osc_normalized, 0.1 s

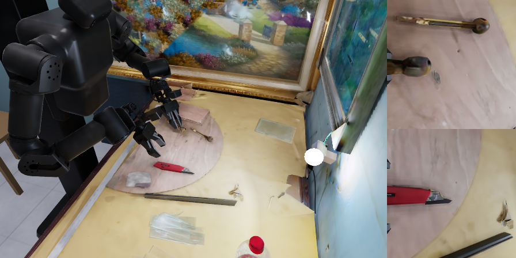R 305 -65 110, 59 4 -80, 6 -100 0, 58. L 291 187 46, 51 -31 -80, -52 -85 0, 17. Camera 638 -755 834, -21 75 -63, 96 28 1

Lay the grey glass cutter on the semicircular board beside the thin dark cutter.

[0.000, 0.000, 0.000, 0.000, 0.000, 0.000, -0.09, -0.001, -0.006, -0.007, 0.001, 0.001, -0.004, 1.00]
